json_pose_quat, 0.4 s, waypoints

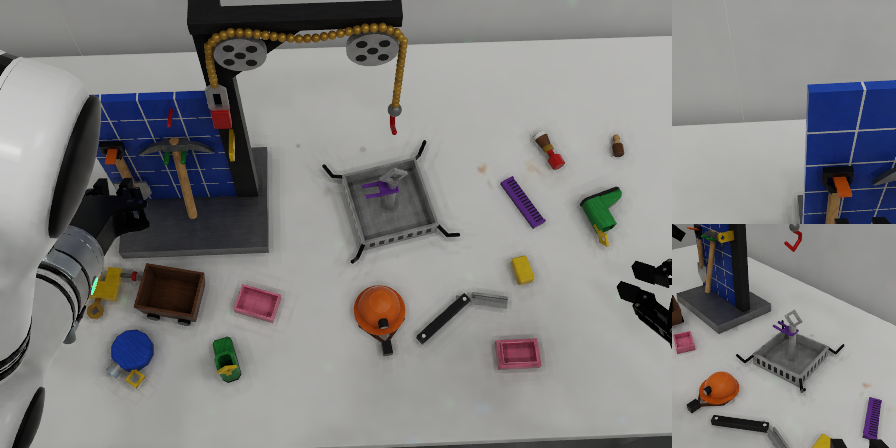R 308 -237 139, 56 58 -59, 72 -69 1, 19. L 424 245 151, 74 -4 -67, -5 -100 1, 17. Camera 102 53 794, 39 -2 -92, -6 -100 0
{"right": {"position": [0.308, -0.237, 0.139], "rotation": [0.176, -0.819, -0.351, -0.420], "gripper": 0.019}, "left": {"position": [0.424, 0.245, 0.151], "rotation": [0.012, 0.915, -0.020, 0.403], "gripper": 0.017}}

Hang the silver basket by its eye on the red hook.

{"right": {"position": [0.356, -0.131, 0.092], "rotation": [0.171, -0.837, -0.298, -0.426], "gripper": 0.022}, "left": {"position": [0.361, 0.223, 0.145], "rotation": [0.114, 0.882, -0.224, 0.399], "gripper": 0.016}}
